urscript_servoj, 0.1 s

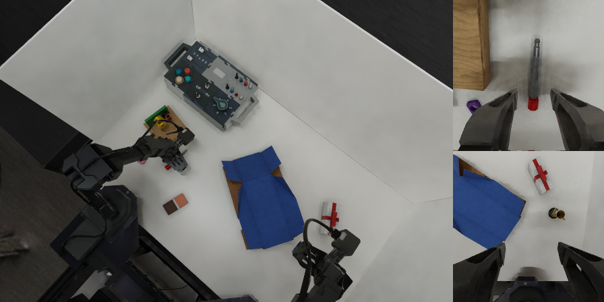R joints 1 -22 18 -2 78 2, 298 -290 346, 26 0 -97, 2 -100 1, 67. L joints -6 11 49 -1 30 1, 264 267 38, 0 0 -100, -11 -99 0, 42. Camera 205 -39 1269, 17 13 -98, 64 -77 1
servoj([0.0236, -0.3862, 0.3189, -0.0350, 1.3637, 0.0276]) # right
rq_move(0) # right
servoj([-0.0987, 0.1973, 0.8499, -0.0155, 0.5150, 0.0142]) # left
rq_move(96) # left

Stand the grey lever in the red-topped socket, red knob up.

servoj([-0.1038, 0.2154, 0.8572, -0.0066, 0.4928, -0.0044]) # left
rq_move(85) # left
